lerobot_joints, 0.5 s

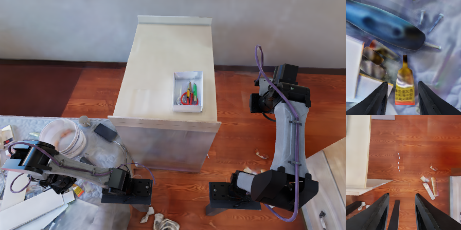R joints -14 70 78 -70 -6 -12, 275 -279 463, 48 -1 -88, -1 -100 1, 32. L joints 85 141 62 -8 2 32, 35 576 28, 4 6 -100, 80 -60 -1, 36. Camera -163 28 1071, 53 2 -85, 4 -100 0
{"right_j1.pos": -13.6, "right_j2.pos": 70.1, "right_j3.pos": 78.4, "right_j4.pos": -69.8, "right_j5.pos": -5.6, "right_j6.pos": -11.9, "right_grip.pos": 35, "left_j1.pos": 85.2, "left_j2.pos": 141.3, "left_j3.pos": 62.3, "left_j4.pos": -7.5, "left_j5.pos": 1.9, "left_j6.pos": 31.7, "left_grip.pos": 40}

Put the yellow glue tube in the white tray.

{"right_j1.pos": -13.6, "right_j2.pos": 70.1, "right_j3.pos": 78.4, "right_j4.pos": -69.8, "right_j5.pos": -5.6, "right_j6.pos": -11.9, "right_grip.pos": 36, "left_j1.pos": 85.3, "left_j2.pos": 142.5, "left_j3.pos": 62.2, "left_j4.pos": -6.4, "left_j5.pos": 3.0, "left_j6.pos": 31.6, "left_grip.pos": 41}
